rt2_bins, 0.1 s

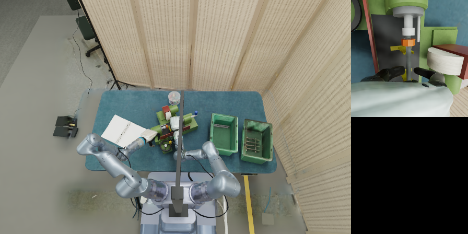R 494 52 123, 32 14 -94, 86 38 35, 17, tips 0 106 103, -20 123 130, -26 79 87, -42 75 79, -59 69 78. L 327 163 169, -20 -36 -91, 85 -52 2, 43, tips 3 87 123, 21 125 146, 30 69 105, 44 68 91, 58 62 77. Camera -152 -7 1407, 48 3 -88, 3 -100 -2

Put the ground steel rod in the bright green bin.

0 128 128 126 127 128 128 194 128 128 128 128 128 128 128 128 128 128 128 128 128 128 128 128 128 128 128 128 128 156 128 128 128 128 128 128 128 128 128 128 128 128 128 128 128
